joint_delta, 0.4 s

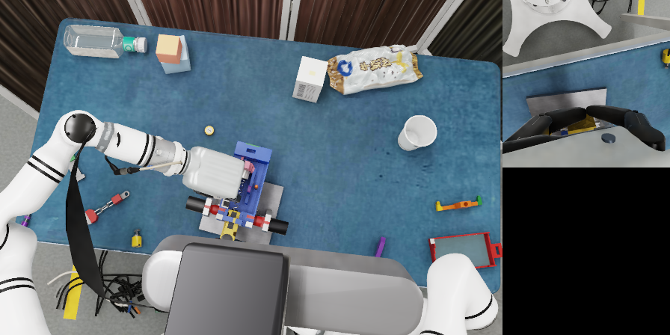R joints 51 -96 0 -125 -67 54 -90, 200 51 132, 21 18 -96, 13 97 21, 0, tips -10 87 124, -7 113 129, -15 88 81, -33 87 76, -52 92 73. L joints -49 -89 -73 -64 50 -71 85, 332 67 172, -20 1 -98, -4 -100 -1, 15, tips -7 79 136, -5 118 142, 6 89 89, 23 90 84, 42 97 82. Camera 197 -20 1105, 21 3 -98, 13 -99 0

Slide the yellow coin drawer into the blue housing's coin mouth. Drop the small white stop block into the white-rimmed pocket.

R501499499500501500499500r500500500 L449477508554494466525485t500500500i500500500
